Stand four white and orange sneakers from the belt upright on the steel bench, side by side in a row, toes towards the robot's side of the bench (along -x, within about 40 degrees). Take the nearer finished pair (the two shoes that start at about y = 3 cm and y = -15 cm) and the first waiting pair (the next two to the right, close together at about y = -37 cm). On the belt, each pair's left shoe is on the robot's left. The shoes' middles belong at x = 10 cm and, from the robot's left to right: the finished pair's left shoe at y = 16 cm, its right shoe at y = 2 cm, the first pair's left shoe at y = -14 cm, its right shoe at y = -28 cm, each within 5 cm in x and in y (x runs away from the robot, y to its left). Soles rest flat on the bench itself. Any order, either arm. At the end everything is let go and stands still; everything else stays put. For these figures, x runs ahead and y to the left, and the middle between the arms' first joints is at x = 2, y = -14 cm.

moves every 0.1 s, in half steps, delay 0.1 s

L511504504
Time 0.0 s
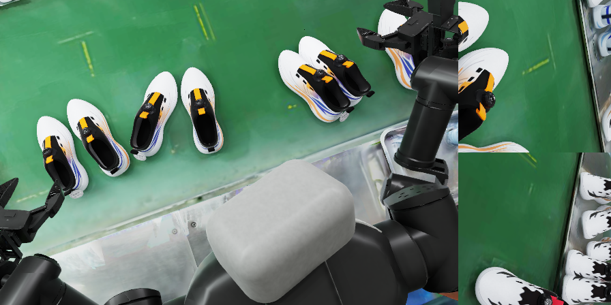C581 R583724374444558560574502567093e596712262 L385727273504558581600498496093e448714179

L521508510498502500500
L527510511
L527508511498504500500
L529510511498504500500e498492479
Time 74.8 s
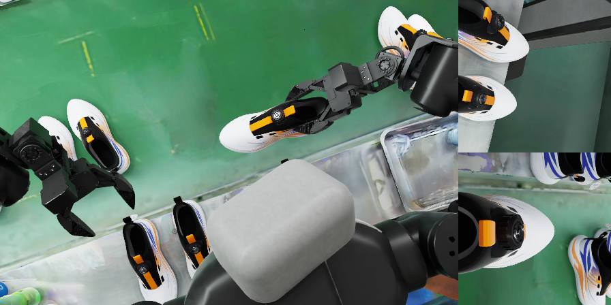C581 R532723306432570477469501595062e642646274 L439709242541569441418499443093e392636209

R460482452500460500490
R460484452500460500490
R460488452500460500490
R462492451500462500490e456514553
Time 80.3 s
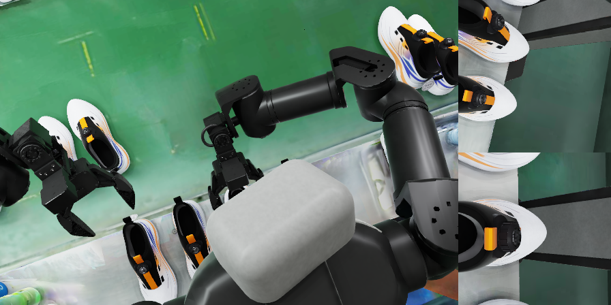C581 R509749252526567431406501466093e569677308 L439709242541569441418499442093e392636209

R473416572
R477430561502500502500
R482444548
R492474525
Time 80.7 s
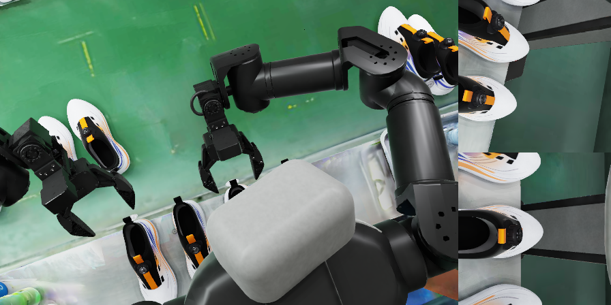C581 R504733264526568431406500465093e568669312 L439709242541569441418499442093e392636209

R494494509e495482505
Re495488503
hold
hold
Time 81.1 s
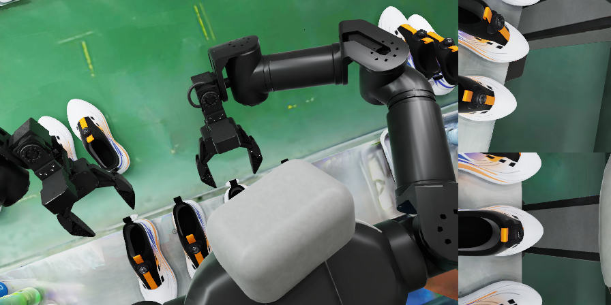C581 R503731267525568431406500465093e567666313 L439709242541569441418499442093e392636209

hold
hold
hold
hold
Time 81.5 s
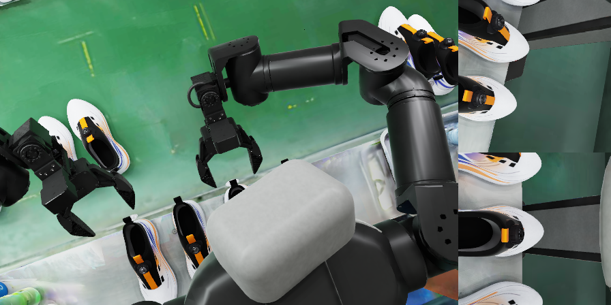C581 R503731267525568431406500465093e567666313 L439709242541569441418499442093e392636209

hold
hold
hold
hold
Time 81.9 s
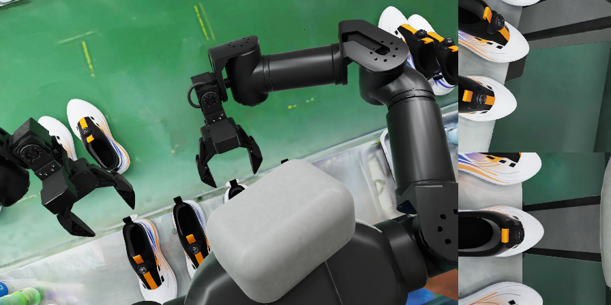C581 R503731267525568431406500465093e567666313 L439709242541569441418499442093e392636209

hold
hold
hold
hold
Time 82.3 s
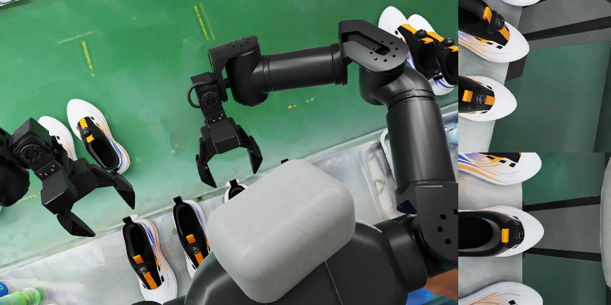C581 R503731267525568431406500465093e567666313 L439709242541569441418499442093e392636209

done
